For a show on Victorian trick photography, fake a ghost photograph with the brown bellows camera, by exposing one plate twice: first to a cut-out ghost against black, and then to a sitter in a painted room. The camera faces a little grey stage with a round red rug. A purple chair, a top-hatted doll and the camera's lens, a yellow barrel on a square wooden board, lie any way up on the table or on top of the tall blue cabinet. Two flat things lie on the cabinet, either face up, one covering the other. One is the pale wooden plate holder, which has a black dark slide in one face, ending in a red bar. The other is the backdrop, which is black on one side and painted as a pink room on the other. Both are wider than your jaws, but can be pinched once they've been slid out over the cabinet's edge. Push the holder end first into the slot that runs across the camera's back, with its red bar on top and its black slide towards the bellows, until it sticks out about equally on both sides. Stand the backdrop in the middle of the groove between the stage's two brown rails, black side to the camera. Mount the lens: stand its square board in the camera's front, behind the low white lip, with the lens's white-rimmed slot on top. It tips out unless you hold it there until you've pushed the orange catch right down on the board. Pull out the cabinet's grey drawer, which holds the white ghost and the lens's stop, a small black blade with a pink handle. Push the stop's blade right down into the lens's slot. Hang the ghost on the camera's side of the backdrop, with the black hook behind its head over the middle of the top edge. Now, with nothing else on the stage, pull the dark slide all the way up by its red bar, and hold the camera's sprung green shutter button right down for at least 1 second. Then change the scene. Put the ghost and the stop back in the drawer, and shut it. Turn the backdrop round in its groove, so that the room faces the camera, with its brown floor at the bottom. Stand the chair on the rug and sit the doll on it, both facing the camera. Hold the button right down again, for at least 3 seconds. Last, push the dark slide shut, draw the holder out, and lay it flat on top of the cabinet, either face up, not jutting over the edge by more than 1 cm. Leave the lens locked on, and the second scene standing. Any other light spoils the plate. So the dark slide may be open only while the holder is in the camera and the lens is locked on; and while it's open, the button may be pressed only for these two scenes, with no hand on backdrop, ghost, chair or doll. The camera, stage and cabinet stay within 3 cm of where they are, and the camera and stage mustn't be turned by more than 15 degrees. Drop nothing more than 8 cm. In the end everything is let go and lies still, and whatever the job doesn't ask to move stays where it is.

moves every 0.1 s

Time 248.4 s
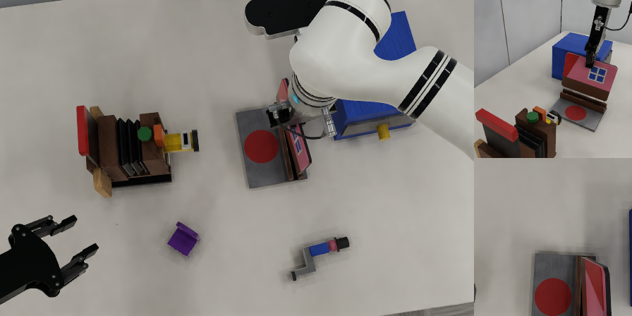C575 R519698317497600509597501523007e564616278 L451680274564558551563500422038e395614182

R500504500500511500494e493507497
Re496506497
R500502499
hold
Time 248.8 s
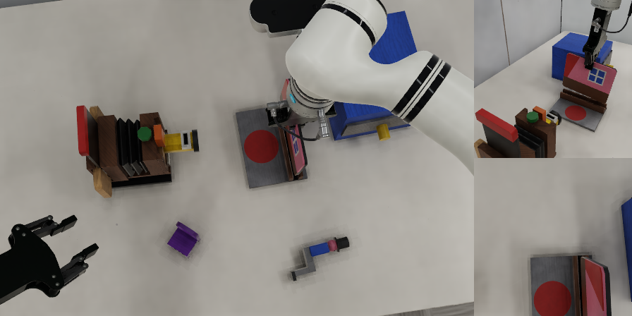C575 R519699317498600509599501517007e563617277 L451680274564558551563500422038e395614182

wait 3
R500500500
R501500500
R501502500
R501504500
R500505500
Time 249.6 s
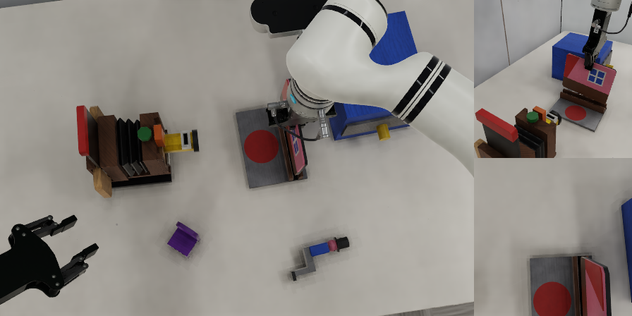C575 R519700317498600509599501517007e563618277 L451680274564558551563500422038e395614182

R500505499
R501506499
R501506500
R501505500
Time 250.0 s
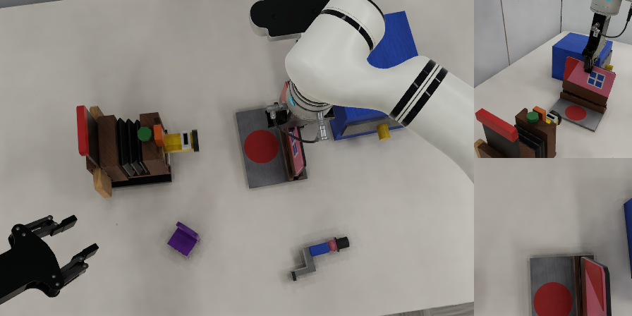C575 R519702317497600509599501517007e562619277 L451680274564558551563500422038e395614182

R501505500
R501504500
R501502499
hold
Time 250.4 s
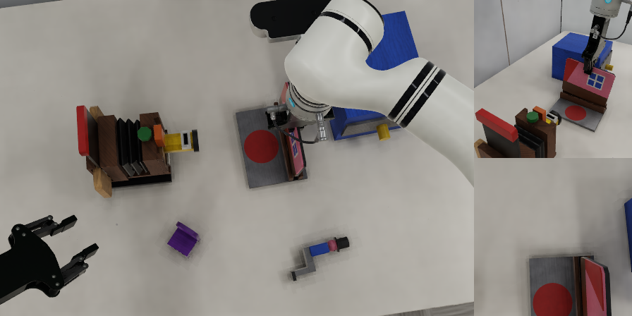C575 R519703317498600509599501517007e562619277 L451680274564558551563500422038e395614182

hold
R501504500497500499494
R500508501495500499494
R498509502495500499494
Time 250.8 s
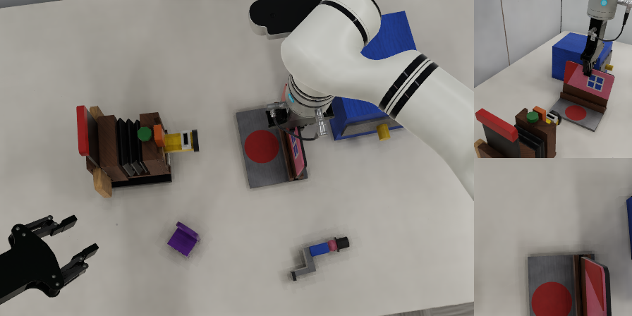C575 R519705317499600505598501517007e558618277 L451680274564558551563500422038e395614182

R498509502495500499494
R498506501496500499494
R498503500
R498502500499500500514
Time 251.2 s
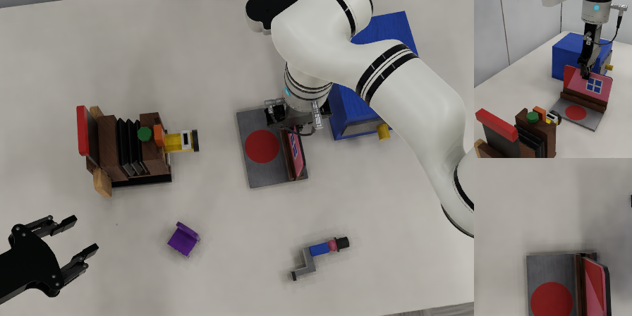C575 R519707318500600500598500518007e550615276 L451680274564558551563500422038e395614182

R499501500500500500510
R499499500500500500508
hold
hold
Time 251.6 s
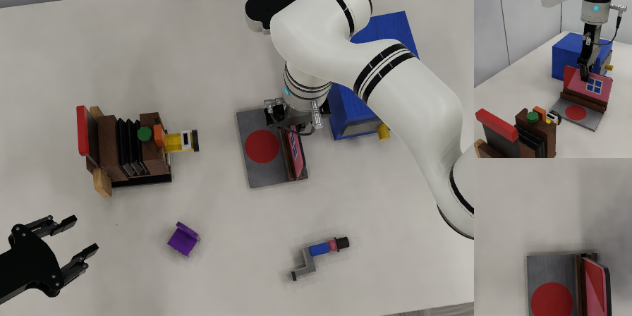C575 R519707318500600500598500518016e550615276 L451680274564558551563500422038e395614183

hold
R500486499 L511511500496496503500
R500471499 L521522501492492506500
R502472502 L520517501495495507500
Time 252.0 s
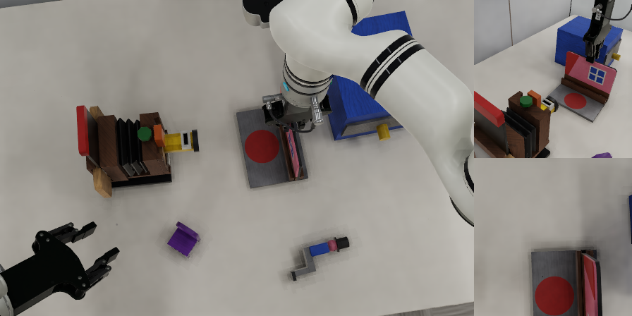C575 R518701317500600500598500518016e554614277 L457686274557565550569495428038e393611187

R502483492503498506500 L516515506497496509500
R500489480505495511500 L520521505495494510500
R508494480504495509500 L523516505497497509500e514548506
R508497480505496509500 L526521507495493510520e527571505
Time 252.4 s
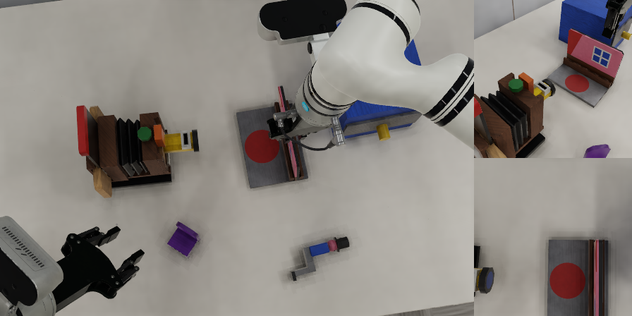C575 R517696310487599506596512525016e571620276 L463693273547575547574495433042e393616195

R502498476506495511500 L526525508494490511520e537575515
R503500478504495509500 L525517507496494507513
R503502478504495509500e530526475 L527517504495495505500
R501503473506495512500e533530466 L527522502492492507500
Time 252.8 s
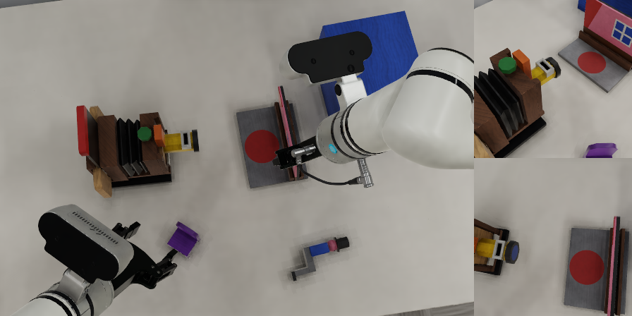C575 R517695301471595511591524534016e586629268 L471703275531584544582499443058e406637202

R502506473504496510500 L527517502494494505500
R502507472504495510500 L517505503
R500506470506494512500 L505501501
R502507474503496509500
